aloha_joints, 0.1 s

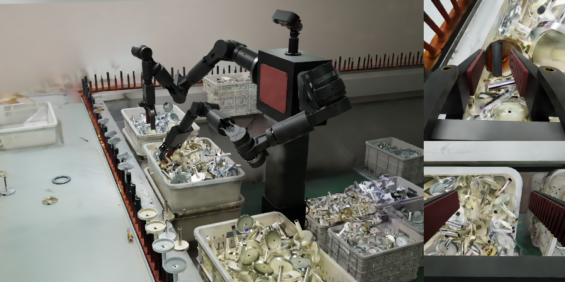R joints -70 60 126 -111 46 143 16, 435 -446 224, -2 -1 -100, -1 -100 1, 86. L joints 21 104 -32 -61 -41 54 -20, 423 -238 149, 22 -61 -77, -94 -34 0, 34. Camera 904 1671 935, -33 -88 -34, -94 35 0
[0.366, 1.820, -0.561, -1.062, -0.707, 0.951, -0.352, 0.40, -1.230, 1.040, 2.191, -1.929, 0.797, 2.490, 0.281, 1.00]

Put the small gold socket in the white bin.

[0.356, 1.811, -0.571, -1.088, -0.712, 0.978, -0.356, 0.74, -1.230, 1.040, 2.191, -1.929, 0.797, 2.490, 0.281, 1.00]
